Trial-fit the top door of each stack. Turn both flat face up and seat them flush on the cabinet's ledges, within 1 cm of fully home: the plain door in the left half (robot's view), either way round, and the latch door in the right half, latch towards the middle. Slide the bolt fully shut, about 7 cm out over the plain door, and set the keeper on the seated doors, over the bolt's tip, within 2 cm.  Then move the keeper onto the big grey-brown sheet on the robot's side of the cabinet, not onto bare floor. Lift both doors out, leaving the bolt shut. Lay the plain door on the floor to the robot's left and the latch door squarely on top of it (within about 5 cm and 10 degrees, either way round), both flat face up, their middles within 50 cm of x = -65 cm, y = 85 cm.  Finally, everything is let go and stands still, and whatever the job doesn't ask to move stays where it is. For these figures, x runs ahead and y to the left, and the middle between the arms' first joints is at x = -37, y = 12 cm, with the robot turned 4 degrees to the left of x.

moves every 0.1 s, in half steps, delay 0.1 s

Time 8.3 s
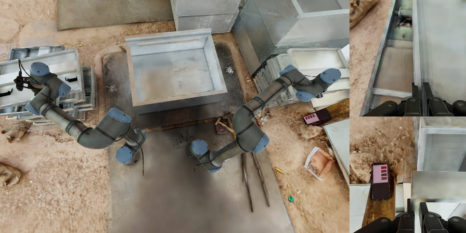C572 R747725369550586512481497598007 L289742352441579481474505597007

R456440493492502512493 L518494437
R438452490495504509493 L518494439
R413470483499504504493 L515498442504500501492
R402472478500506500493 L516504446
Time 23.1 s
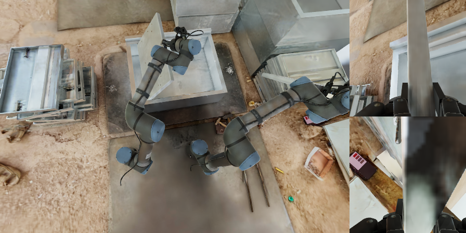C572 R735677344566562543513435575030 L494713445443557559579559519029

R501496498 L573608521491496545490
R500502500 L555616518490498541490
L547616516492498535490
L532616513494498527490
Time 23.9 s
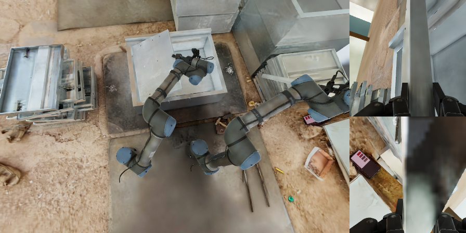C572 R735676344566563541513436576030 L510752451422533554547587514030

L506596508497498510490
L505586506498498508490
L503580505498498508490
L499570502498500508490
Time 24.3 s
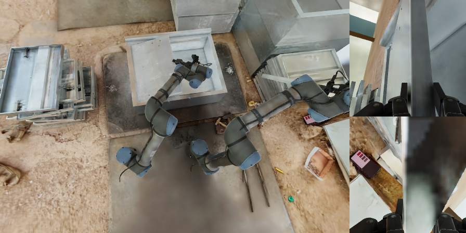C572 R735676344566563541513437576030 L512767452420529553542590514031

L497562503498500508490
L496550501496500505490
L496540501
L494528500498500501490
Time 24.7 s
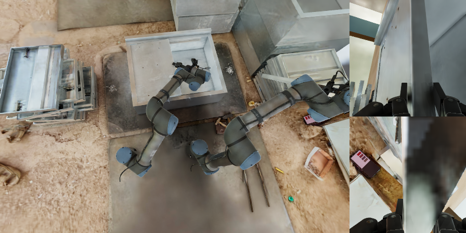C572 R734676344566563541513437576030 L511777453419526552538591513031

L494522500
L496514501
L498510501
L498506501
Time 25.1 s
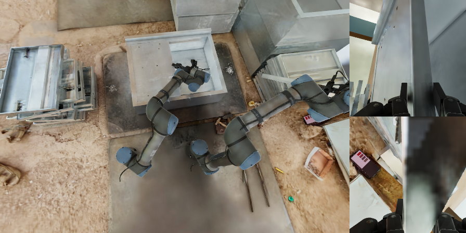C572 R734676344566563541513437576030 L511779453419526552538592513031

L498506501
L498506499
L498506499
L498506499
L498506499
R500494494498500499490 L498508499499500502525
R498490485496502501490 L498508501499500502525
R492476471489502501490 L498508501499500502525
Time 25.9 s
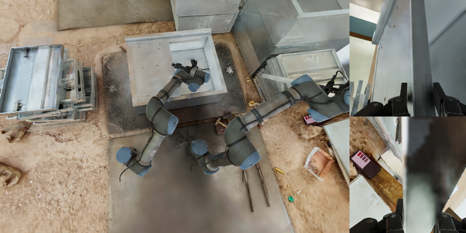C572 R734676343565564541514437577030 L511779453419526553538592513033

R489466459487502500490 L499508502498500501521
R477454452485498500490 L507508498498500501508
R468452447485498500490 L516506494
R441454460484496499490 L533500487
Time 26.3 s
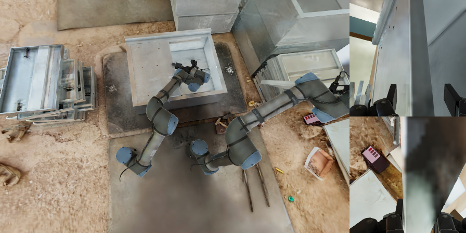C572 R731671336564568535514444581030 L511780453419526552537592513056

R422458473482494499490 L547494482
R392462498478492498490 L555474470
R379462509476492497490 L553456459
R364470525474492497490 L544424442
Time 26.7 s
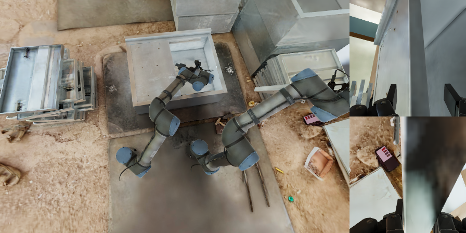C572 R716664333563572529511455589030 L519776449419526552537592513056

R363474529474492497490 L536408433
R362484539473492499490 L507400425498502491500
R365490542473492499490 L485400423499502483500
R368502553475490499490 L444420419494506469500
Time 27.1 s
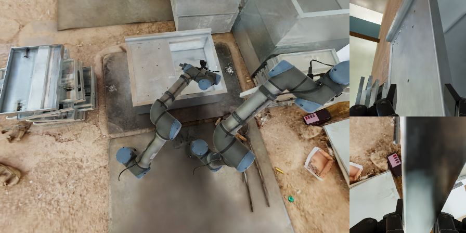C572 R691661339562576519506471596030 L524760437420528553540591512056

R371506558478490498490 L423436419492508462500
R373512565478490498490 L393454417489512453500
R373514565478490498490 L384458420490512449500
R373516565480490498490 L378462419488512447500
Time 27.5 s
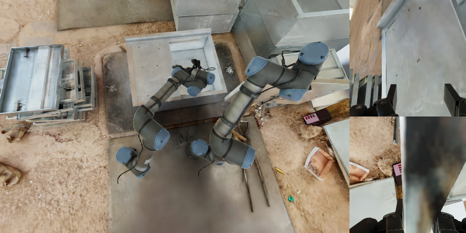C572 R666663350561578511499487599030 L509749422432549555562579505056

R373516563482490499490 L380462419490512447500
R375518564486490498490 L382462420490512449500
R374524568488492499490 L380464419490512447500
R375528566494494498490 L382464420488512447500
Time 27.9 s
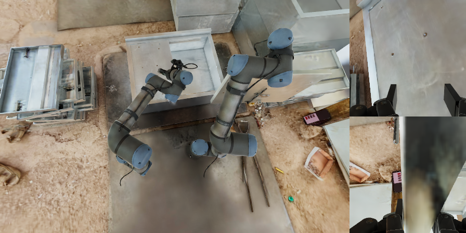C572 R643667362561579506493498600030 L487742407457572555584554495056

R375530566498494499490 L382464420488514447500
R375532564501494498490 L384462420490514447500
R375532566 L382462420490512447500
R375534566501496498490 L382464418490512447500
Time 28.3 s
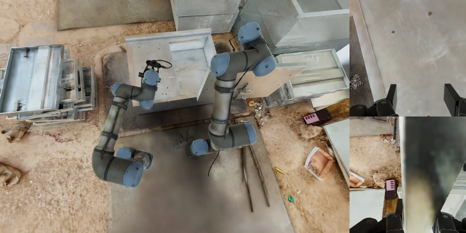C572 R619673374561579506489500599030 L465735393489585552597522485056

R374534568500494500490 L382462418490512449500
R373534565500494500490 L394466428491512454500
R373534565500494500490 L406470437491510458500
R373534563 L434478456494506469500
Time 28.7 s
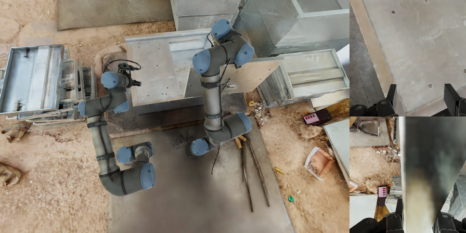C572 R596680385561579508486501599030 L444728378520587546597490478056

R375534564501494498490 L453482468496504478500
R392536558 L481492486498502491500
R406540550500496500490 L491496495
R440546535
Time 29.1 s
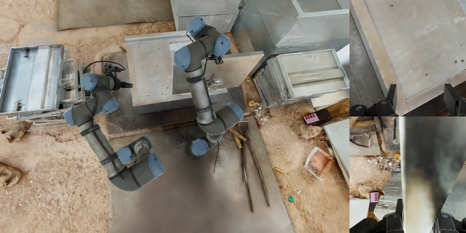C572 R575686396561579510483501599030 L437725373531584544594477476056

R459550526502498501490
R486548513
R494540507
R501528502
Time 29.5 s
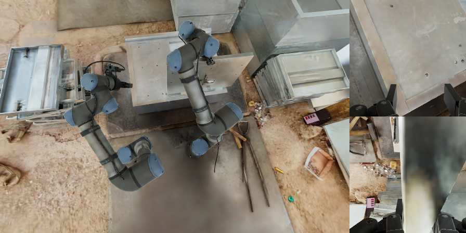C572 R567696400560579511482500598030 L437725373531584544594477476056

R501520502
R501508502
hold
R502496501
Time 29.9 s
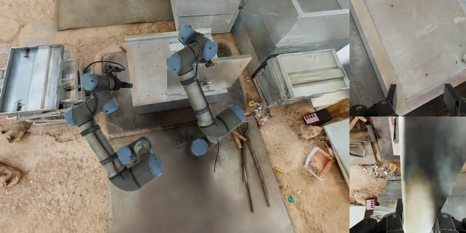C572 R567699400560579511482500598030 L437725373531584544594477476056

R502496501
hold
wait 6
R500500500500500500514
R500500500500500500514
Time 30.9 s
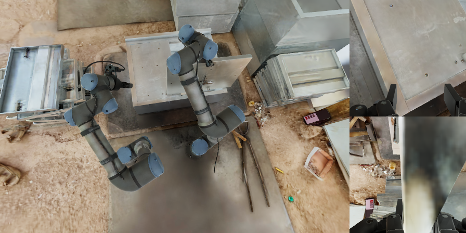C572 R568699400561579511482500598030 L437725373531584544594477476056

R500500500500500500514
R500502500498500499508
hold
hold
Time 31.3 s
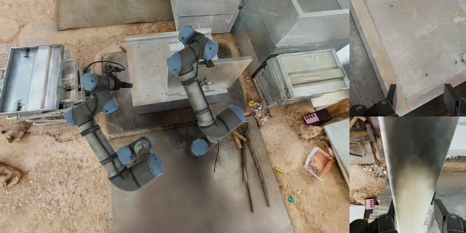C572 R568699400561579511482500598044 L437725373531584544594477476056

hold
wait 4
R498500499499500504500
R498500499500500506500
R494500500498500522500
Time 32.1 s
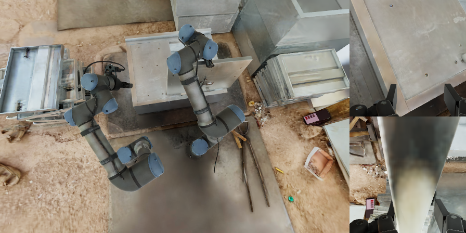C572 R568699400560579510482501598044 L437725373531584544594477476056

R492500500494500534500
R488500497491500554500
R486502498488500563500
R484500497487500573500
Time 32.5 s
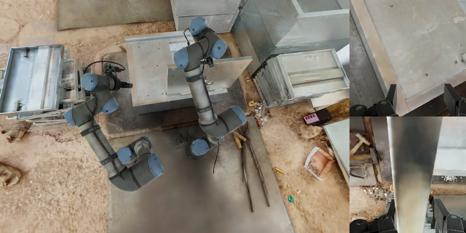C572 R566699400539592507482500598044 L437725373531584544594477476056

R482500499486498575500
R482500499486500577500
R484500499486500577500
R486500498489500568500
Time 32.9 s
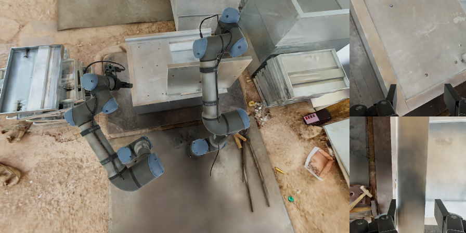C572 R563699399492600498482501598044 L437725373531584544594477476056

R488500499491500560500
R490502499492500541500
R494500500494500529500
R496502499498500514460
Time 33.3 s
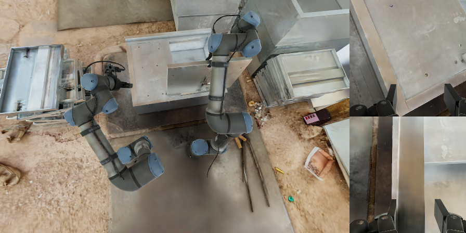C572 R561699399458590492482500598044 L437725373531584544594477476056

R500502500498500506460
R500500500500500500460
R501496498500500500471
R499498498502500501471
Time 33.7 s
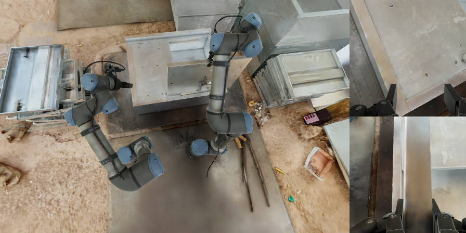C572 R560700399454588491482501598030 L437725373531584544594477476056

R498498499502500501471
hold
hold
hold
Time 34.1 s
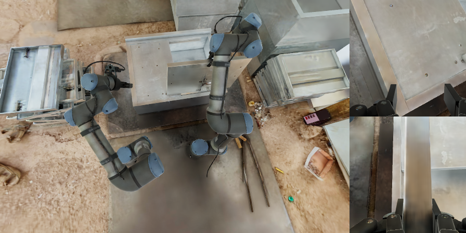C572 R560700399454588491482500598030 L437725373531584544594477476056

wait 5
R501490498
R501482498
R498474508500508500490
R495472517502514501490
R491470537504532501490
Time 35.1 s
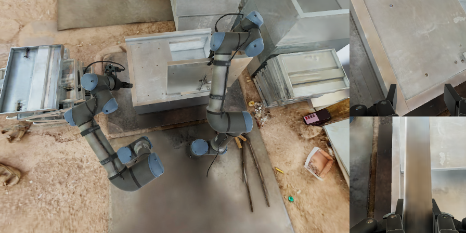C572 R560696400454588493484499599030 L437725373531584544594477476056

R487470550508542502490
R484480570510558503490
R482486576512564503490
R480494590510570503490
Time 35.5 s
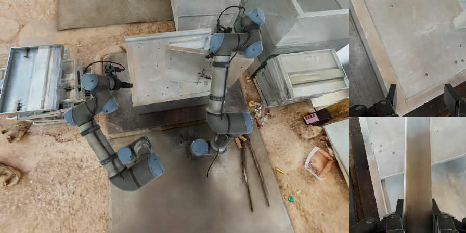C572 R558692410453588511513494599030 L437725373531584544594477476056

R478492596508570502490
R476494610506572502490
R477494616504572501490
R477496614502564501490
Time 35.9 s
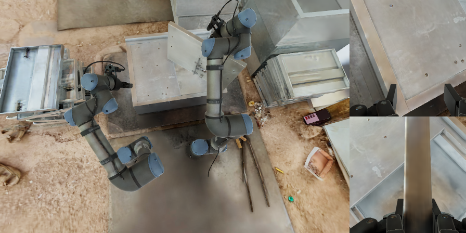C572 R554690428463586535555490583030 L437725373531584544594477476056

R480498605501556502490
R486498575501540502490
R491500554502528501490
R495500524500512500490
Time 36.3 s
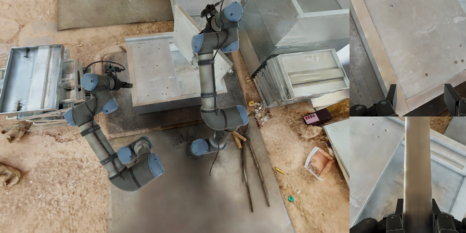C572 R550690445475585546579491561030 L437725373531584544594477476056

R499500512
hold
hold
hold
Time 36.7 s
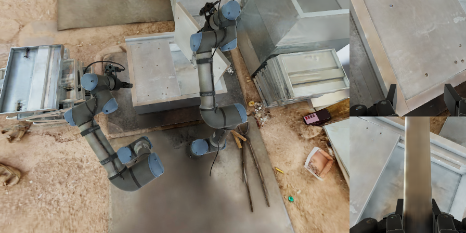C572 R550690448477585547581491558030 L437725373531584544594477476056

R503506503
R503512505
R505526510
R507534512499500502490
R508540515496504505490
R506540516496508507490
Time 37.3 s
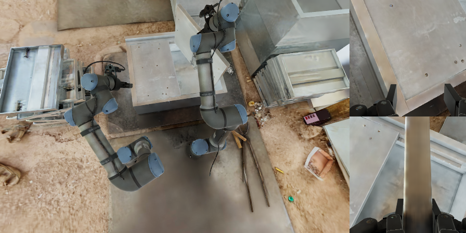C572 R551695450476586546581492557030 L437725373531584544594477476056

R498530514498516508490
R492524512498522508490
R486504506497530510490
R484500506497534512490
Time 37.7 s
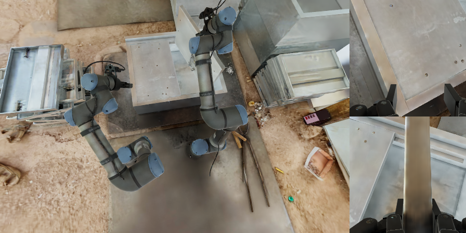C572 R550701452477586546587497549030 L437725373531584544594477476056

R482496505496536513490
R484498504496536513490
R507502506494530519490
R526506510493524525490
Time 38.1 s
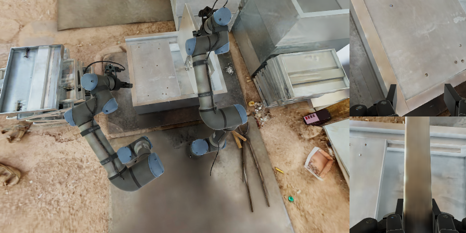C572 R547701453480585548596506528030 L437725373531584544594477476056

R564518516492512535490
R584528520490506541490
R610542524492500548490
R612550524492500550490
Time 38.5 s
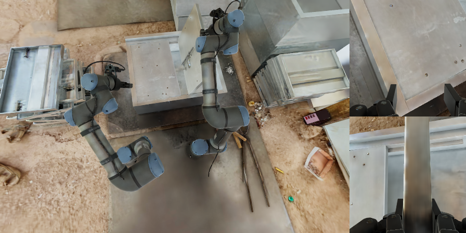C572 R559704456465582546594529519030 L437725373531584544594477476056

R612564524492498550490
R607568525490496547490
R603584524490496547490
R599592525489496547490
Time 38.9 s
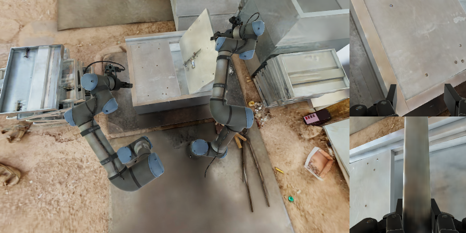C572 R579715461441569541580557518030 L437725373531584544594477476056

R591598522491498545490
R587602523492498543490
R577606520493498540490
R574610519491498537490
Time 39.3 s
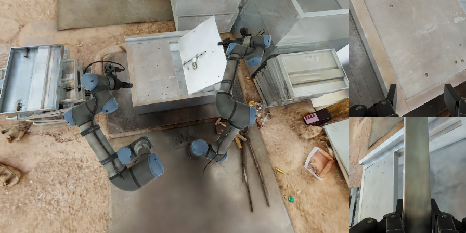C572 R596732465423552537560578516030 L437725373531584544594477476056

R563612518493498531490
R560608517495498526490
R548602514497498516490
R540598512497500510490
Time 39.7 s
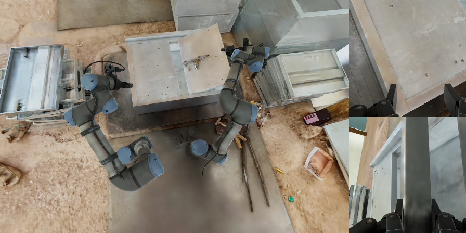C572 R607751468414537534544589514031 L437725373531584544594477476056

R528588510499500504469
R524580509497500503468
R517562507499500502467
R512552503498500501466
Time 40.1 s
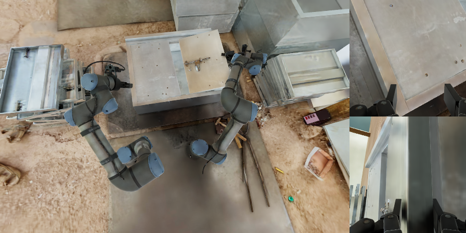C572 R613766470413535534541590513035 L437725373531584544594477476056

R508534502500500500465
R506528502
R502516501
R501510498
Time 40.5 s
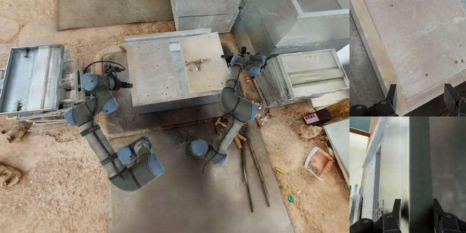C572 R614771471412534534541590513036 L437725373531584544594477476056

R501506498
hold
hold
R500502500500500500521
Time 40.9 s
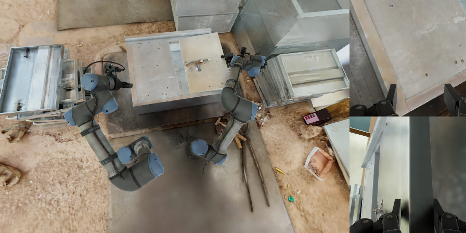C572 R614772470412534534541591513036 L437725373531584544594477476056

R500504500500500500521
R500504500500500500521
R501506498499500502514
R507506498
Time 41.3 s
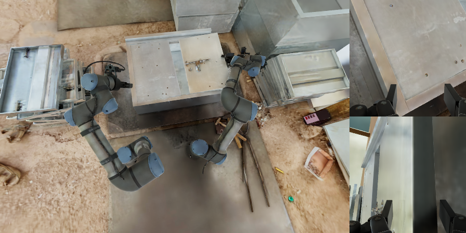C572 R614772471413534534541590513056 L437725373531584544594477476056

R512504495
R529500494
R540494491
R548476485
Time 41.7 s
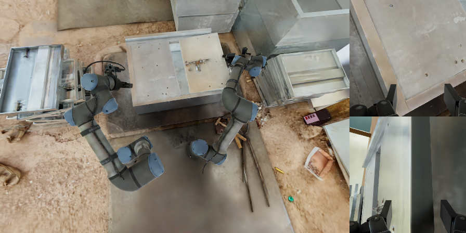C572 R617771470412534534540591513057 L437725373531584544594477476056

R545458480
R529440473498496491500
R511434470497492482500
R483440466497482462470
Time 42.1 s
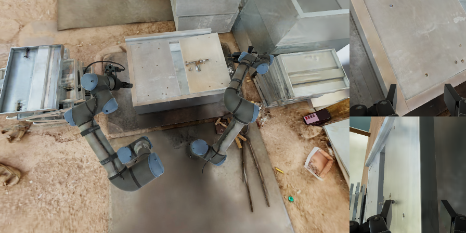C572 R625763466413536533542590513057 L437725373531584544594477476056

R466444465499476446470
R450466465498468427471
R446478463497464418488
R441488466497462412500
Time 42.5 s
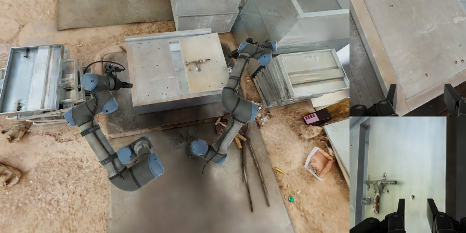C572 R619755460428566519569569521026 L437725373531584544594477476056

R443488467497460412500
R443492473501454419500
R443494481502446428500
R439500495507432446500
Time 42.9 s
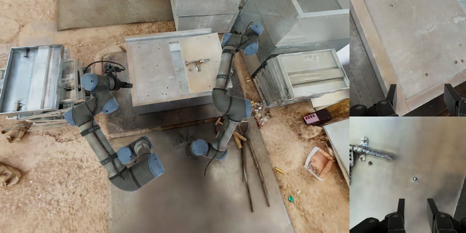C572 R608753454470595504587526543027 L437725373531584544594477476056

R436504504508422459500
R435510515506412471500
R434512518505408474500
R433514522504404478500
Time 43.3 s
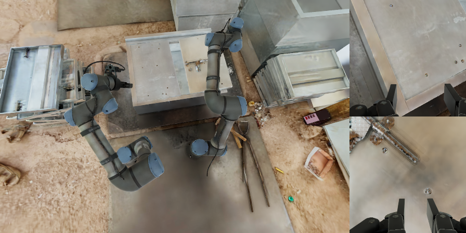C572 R597754456495600501558502581027 L437725373531584544594477476056

R433514522506404481500
R440512520505414483500
R447510516504424485500
R461508512501446488500
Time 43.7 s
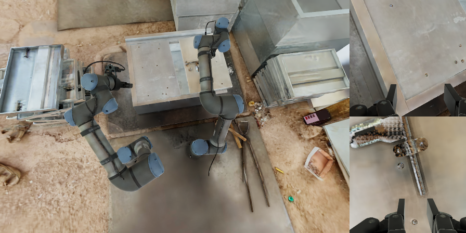C572 R585756460506600505504495600027 L437725373531584544594477476056

R473506507501462490500
R489504503501484496500
R496504501501494498500
R500500500
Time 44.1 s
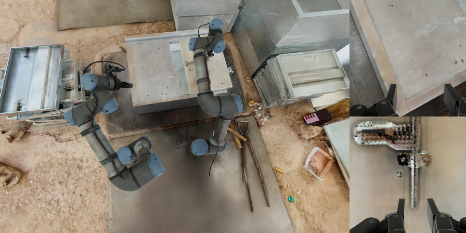C572 R581757461509599507482494598027 L437725373531584544594477476056

hold
hold
R499504498
R499504498
hold
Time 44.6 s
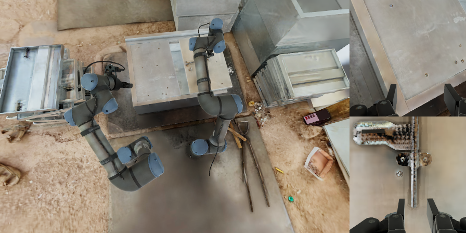C572 R581757461509599507482494598027 L437725373531584544594477476056

hold
hold
R500506500
R501514502
R501530502
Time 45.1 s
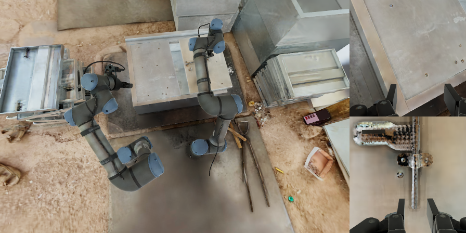C572 R581758461509599507482495598027 L437725373531584544594477476056

R503542503
R505550504
R505548504
R503538503
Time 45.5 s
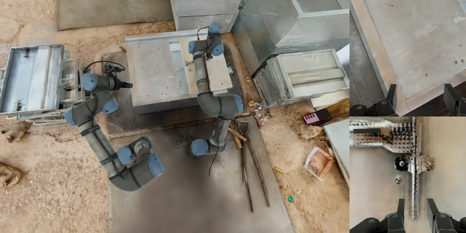C572 R581765462509599507482495598027 L437725373531584544594477476056

R504528501
R504512501
R502506501
hold
